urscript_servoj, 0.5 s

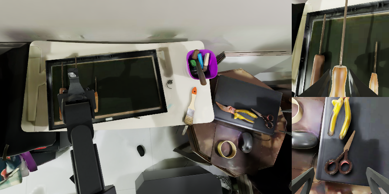R joints -62 46 64 -45 -15 71 3, 524 -374 142, 21 46 -86, 96 -25 10, 86. L joints 69 -30 -52 23 43 -2 -48, 698 482 217, 54 28 -80, 12 -96 -26, 29. Camera 562 302 768, 18 -11 -98, -9 -99 10
servoj([-1.0813, 0.7967, 1.1092, -0.7806, -0.2696, 1.2440, 0.0489]) # right
rq_move(35) # right
servoj([1.2095, -0.5231, -0.9072, 0.3968, 0.7545, -0.0325, -0.8404]) # left
rq_move(180) # left

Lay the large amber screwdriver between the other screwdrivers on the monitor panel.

servoj([1.2223, -0.4612, -0.9214, 0.2545, 0.7427, -0.0675, -0.7647]) # left
rq_move(209) # left
